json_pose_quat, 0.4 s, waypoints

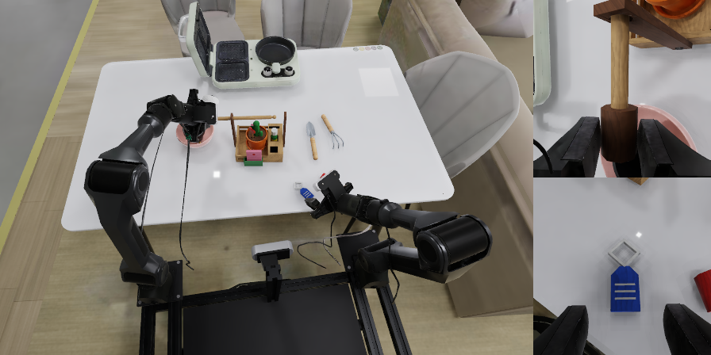R 213 -175 50, 57 42 -71, 59 -81 -1, 49. L 462 157 148, 52 -31 -80, -82 7 -56, 24. Camera -188 3 885, 50 -3 -87, -7 -100 -1
{"right": {"position": [0.213, -0.175, 0.050], "rotation": [0.123, -0.880, -0.283, -0.361], "gripper": 0.049}, "left": {"position": [0.462, 0.157, 0.148], "rotation": [0.105, -0.611, 0.725, -0.301], "gripper": 0.024}}

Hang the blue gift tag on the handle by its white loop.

{"right": {"position": [0.244, -0.155, 0.013], "rotation": [0.123, -0.878, -0.285, -0.364], "gripper": 0.041}, "left": {"rotation": [0.105, -0.610, 0.725, -0.301], "gripper": 0.012}}
